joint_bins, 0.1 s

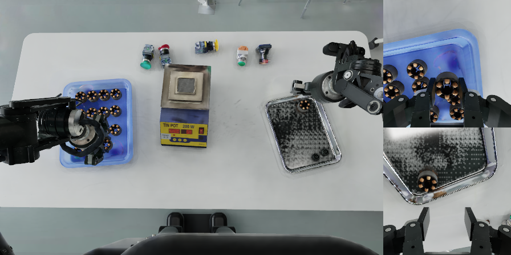R joints 86 -33 -34 63 -28 27 -19, 466 -299 96, 31 6 -95, 13 99 10, 48. L joints -93 38 41 -95 -50 26 25, 310 274 70, 5 0 -100, -99 9 -5, 35. Camera 135 1 859, 28 3 -96, 2 -100 -3

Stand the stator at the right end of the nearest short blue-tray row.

125 130 126 128 122 123 129 142 131 124 133 133 123 125 123 64
